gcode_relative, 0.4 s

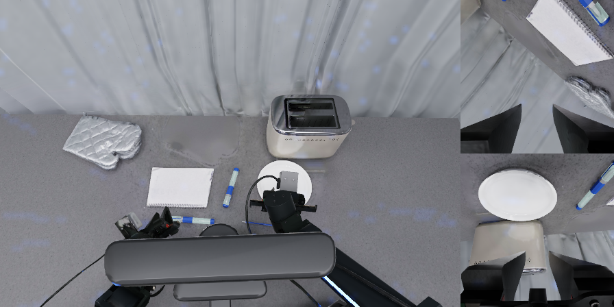R 335 -164 172, 75 -8 -65, 15 99 5, 32. L 285 162 197, 91 -6 -41, -21 78 -60, 37. Camera 70 -19 929, 47 -1 -89, -6 -100 -2

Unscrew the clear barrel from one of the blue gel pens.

T1 G91 G1 X26.2 Y28.9 Z-23.9 A2.3 B11.2 C-1.4 S32.2
T2 G91 G1 X11.2 Y-23.7 Z-15.3 A-10.1 B5.6 C1.6 S35.9
